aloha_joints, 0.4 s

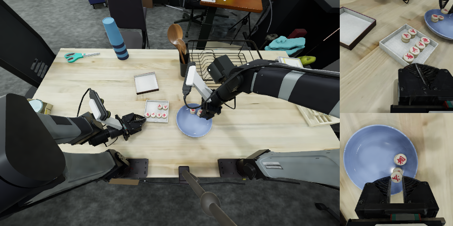R joints 26 88 56 -50 -11 -51, 242 -88 49, 4 24 -97, 98 -21 -1, 23. L joints 36 86 16 -26 68 88, 206 180 31, 52 -77 -37, -79 -60 13, 0. Camera 21 65 525, 40 -1 -92, 0 -100 2
[0.632, 1.502, 0.275, -0.446, 1.193, 1.537, 0.00, 0.454, 1.537, 0.978, -0.871, -0.196, -0.887, 0.25]

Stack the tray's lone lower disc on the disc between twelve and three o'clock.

[0.637, 1.490, 0.264, -0.442, 1.167, 1.537, 0.00, 0.451, 1.558, 0.948, -0.818, -0.193, -0.888, 0.17]
